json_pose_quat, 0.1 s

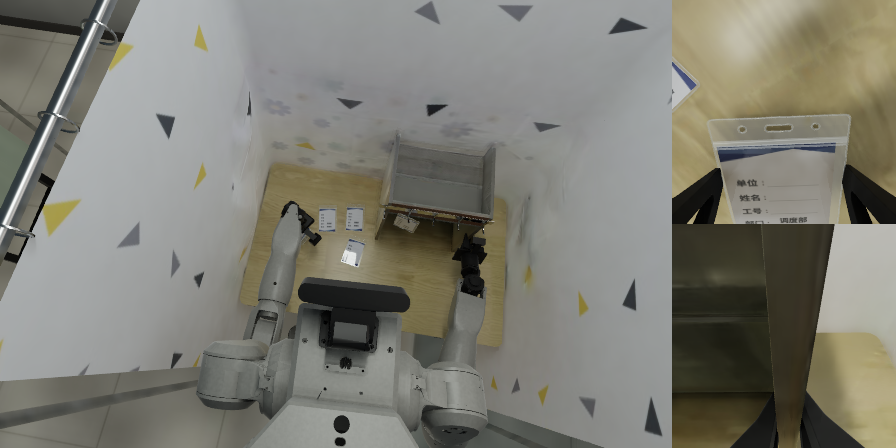R 514 -424 186, 94 -6 -34, -6 -100 0, 12. L 507 197 54, -1 -3 -100, -82 57 -1, 74. Camera 50 27 1564, 32 2 -95, 10 -99 1
{"right": {"position": [0.514, -0.424, 0.186], "rotation": [0.017, 0.818, -0.025, 0.575], "gripper": 0.012}, "left": {"position": [0.507, 0.197, 0.054], "rotation": [0.010, 0.465, -0.885, 0.010], "gripper": 0.074}}

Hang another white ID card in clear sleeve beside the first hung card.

{"right": {"rotation": [0.018, 0.818, -0.026, 0.575], "gripper": 0.000}, "left": {"position": [0.500, 0.172, 0.078], "rotation": [0.011, 0.521, -0.853, 0.040], "gripper": 0.072}}
